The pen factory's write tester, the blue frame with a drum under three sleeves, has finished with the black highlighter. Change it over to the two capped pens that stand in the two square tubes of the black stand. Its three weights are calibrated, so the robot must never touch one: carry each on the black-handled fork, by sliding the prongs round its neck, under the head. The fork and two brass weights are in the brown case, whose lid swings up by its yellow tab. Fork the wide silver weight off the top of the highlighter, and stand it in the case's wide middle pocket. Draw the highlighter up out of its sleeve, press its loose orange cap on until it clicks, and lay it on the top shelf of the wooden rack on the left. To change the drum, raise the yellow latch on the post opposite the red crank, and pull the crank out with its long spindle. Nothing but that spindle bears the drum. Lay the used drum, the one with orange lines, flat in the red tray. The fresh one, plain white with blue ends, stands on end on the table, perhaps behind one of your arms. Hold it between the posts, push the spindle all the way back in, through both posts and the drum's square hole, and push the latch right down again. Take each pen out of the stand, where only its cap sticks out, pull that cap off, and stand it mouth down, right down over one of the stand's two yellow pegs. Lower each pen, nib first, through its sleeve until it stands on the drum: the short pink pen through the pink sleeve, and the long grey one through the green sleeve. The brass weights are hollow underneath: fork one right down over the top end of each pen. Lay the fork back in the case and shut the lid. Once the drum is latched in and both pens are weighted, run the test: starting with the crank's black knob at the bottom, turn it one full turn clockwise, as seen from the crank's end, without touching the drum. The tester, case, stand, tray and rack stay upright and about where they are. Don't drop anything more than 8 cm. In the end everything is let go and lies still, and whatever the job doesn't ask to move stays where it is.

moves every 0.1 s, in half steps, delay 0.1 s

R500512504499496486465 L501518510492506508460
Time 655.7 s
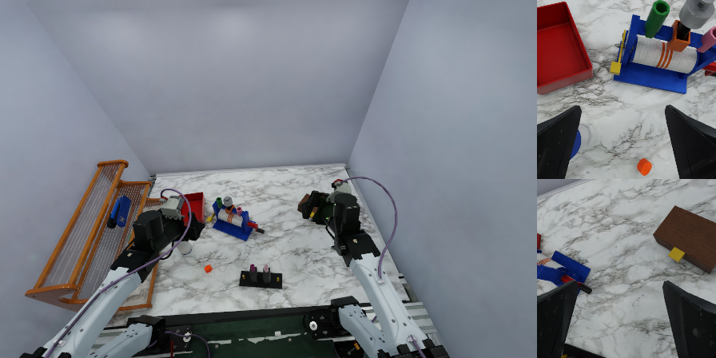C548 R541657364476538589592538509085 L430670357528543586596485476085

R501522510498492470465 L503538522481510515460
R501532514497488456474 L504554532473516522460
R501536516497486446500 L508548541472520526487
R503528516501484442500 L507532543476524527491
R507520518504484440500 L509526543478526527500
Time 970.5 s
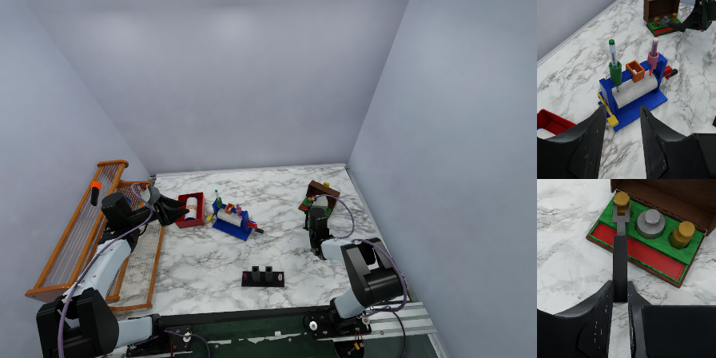C548 R548702382508541591600501491015 L427654365583509555556500417033

R503498516
R503496518
R501496516502502500490
R499498512
R500500506
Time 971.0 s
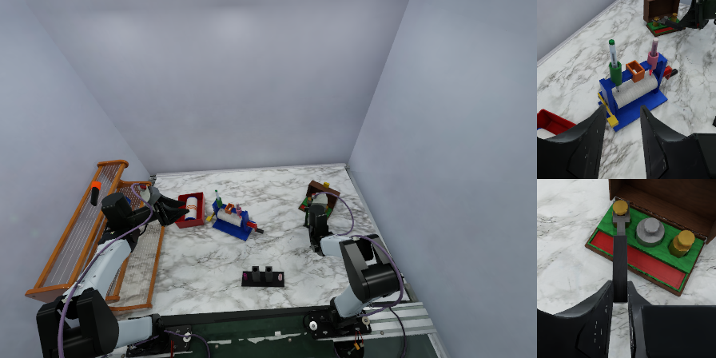C548 R549702385508541591599501490015 L427654365583509555556500417033

R502488504
R502480504506502500490
R502470506508502502490
R502464504512502503490
R506464500510502503490
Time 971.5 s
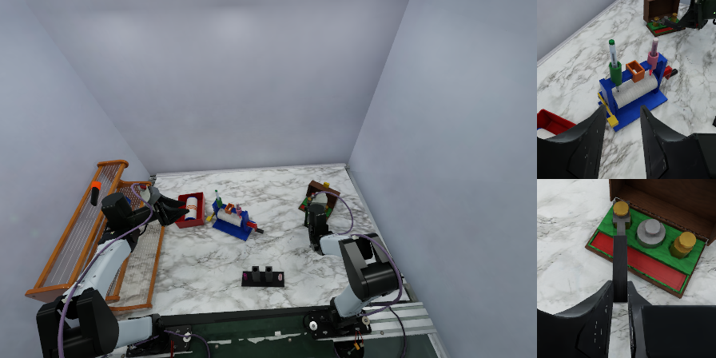C548 R549702386509541591599501490015 L427654365583509555556500417033

R506466496506502500490
R507452490502504500490
R503438486500506500490
R473414486506502500490
R443398485512498503490
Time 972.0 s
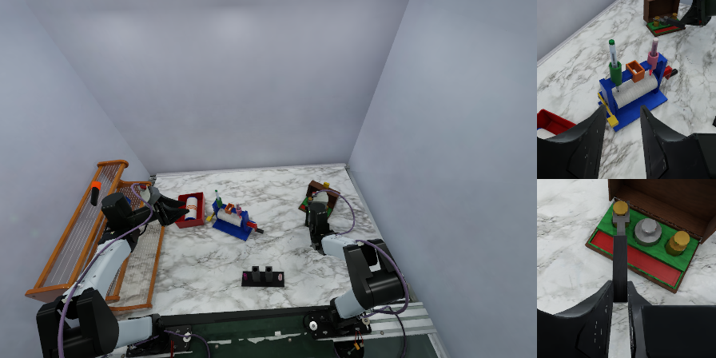C548 R549698384509543590599501490015 L427654365583509555556500417033

R411398479512490503490
R397404476512486503490
R401408472510488503490
R405408472510490505490
R410412469508492504490
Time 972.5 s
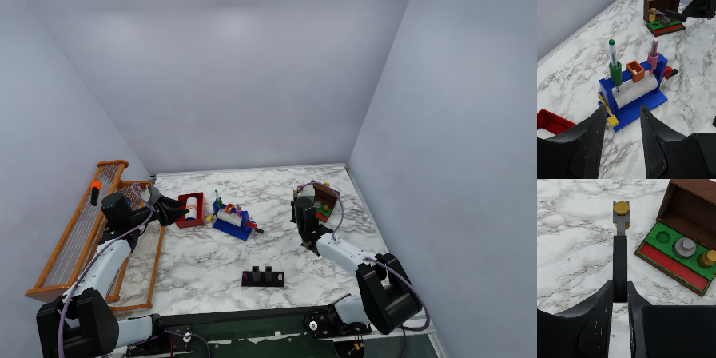C548 R530682381498539592600501502015 L427654365583509555556500417033

R412412467506492504490
R416414465506494502490
R418416465504494502490
R418420465504496502490
R418426465502496502490
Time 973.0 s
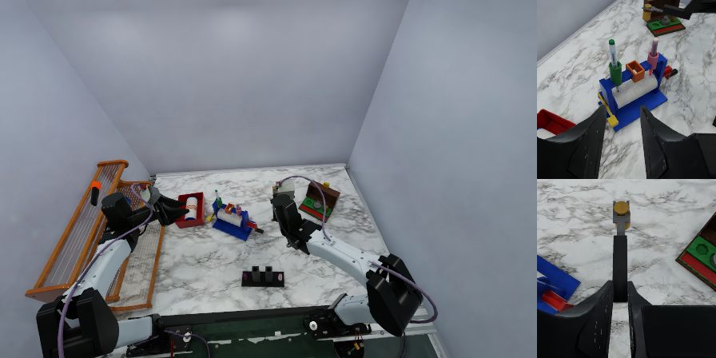C548 R510667375486537592599502514015 L427654365583509555556500417033

R418436467500496500490
R418444465498496498490
R418442465498494498490
R418440465500494498490
R418438465500494498490
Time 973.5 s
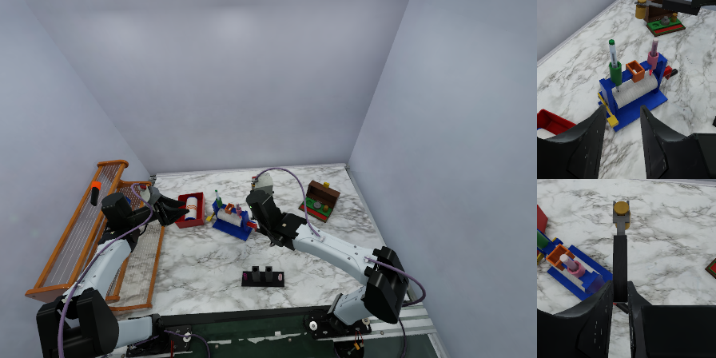C548 R490654368477537590597502523015 L427654365583509555556500417033

R418438465500494498490
R416438465500494498490
R418438465500494498490
R422442465500494498490
R424444465500494496490
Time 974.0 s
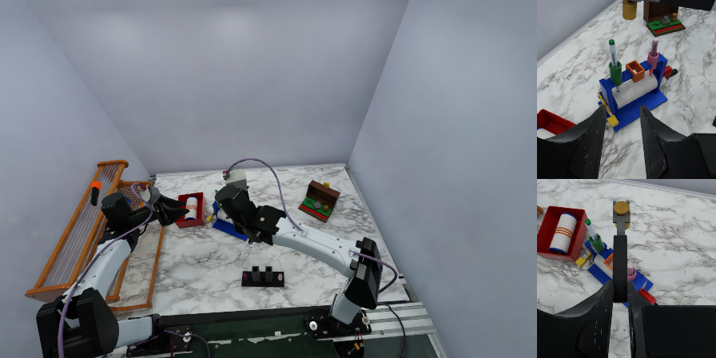C548 R470642362468536588594503533015 L427654365583509555556500417033

R445472479
R466494492
R488514501500504496490
R498516508500506498490
R499508510502506502490
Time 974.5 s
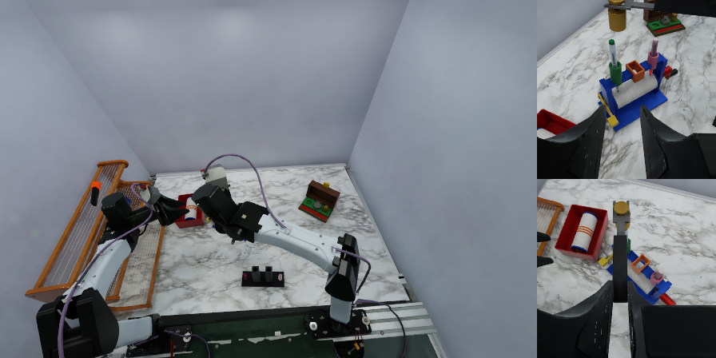C548 R459639359465538585593501538015 L427654365583509555556500417033

R501506512504506502490
R499508514504506504490
R497514516504506504490
R497514514504506502490
R497514510
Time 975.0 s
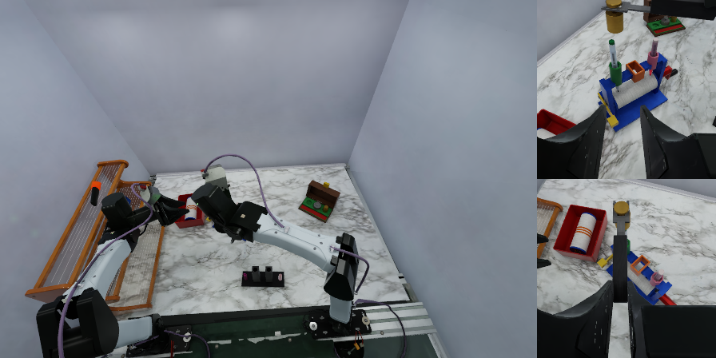C548 R459639360465538586593501537015 L427654365583509555556500417033

R498512508
R500510506
R500506506
R500506506
R502506506
R500506506
R500506506
R500506506
R500506506
R502506506
